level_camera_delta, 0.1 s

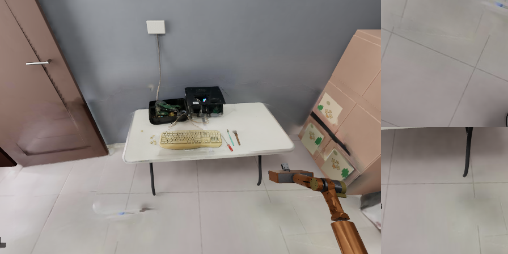R 449 786 531, 2 74 67, 100 -2 0, 84. L -736 773 189, -13 95 28, 91 0 41, 84. Base. Head 0 41. Camera 960, 0 67 75, 100 0 0

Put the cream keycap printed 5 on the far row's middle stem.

L500500500 B510498497
